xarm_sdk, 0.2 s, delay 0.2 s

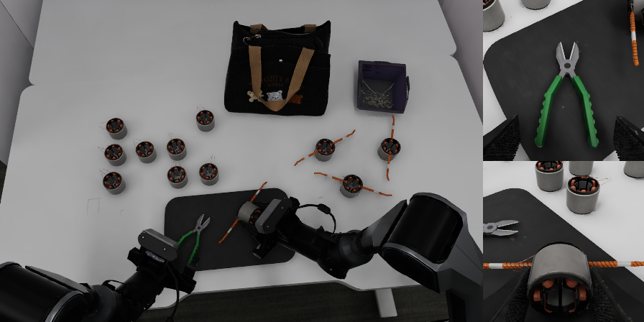R 280 24 44, 56 68 -48, 77 -64 -1, 46. L 210 184 41, 58 -38 -72, -54 -84 0, 72. Camera -3 56 897, 44 -2 -90, -7 -100 -1
right.set_servo_cartesian([280.5, 24.4, 43.5, -179.0, -61.6, 49.1])
right.set_gripper_position(387)
left.set_servo_cartesian([209.6, 183.8, 41.1, 179.9, -43.6, -32.9])
left.set_gripper_position(611)

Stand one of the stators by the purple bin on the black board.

right.set_servo_cartesian([277.8, 20.8, 33.2, -178.9, -61.0, 49.0])
right.set_gripper_position(4)
left.set_servo_cartesian([209.6, 183.8, 41.2, 179.9, -43.6, -33.0])
left.set_gripper_position(609)
